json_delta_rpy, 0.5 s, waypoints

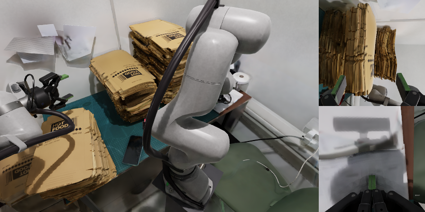R 62 -839 19, -6 -24 -97, -93 36 -3, 0. L 539 -224 318, 15 -97 -20, 4 -20 98, 91. Camera -122 4 795, 42 -55 -72, -79 -61 0

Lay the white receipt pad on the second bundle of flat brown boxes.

{"right": {"position": {"x": -47.5, "y": 33.1, "z": -11.8}, "rotation": {"roll": 2.5, "pitch": 0.9, "yaw": 0.9}}}
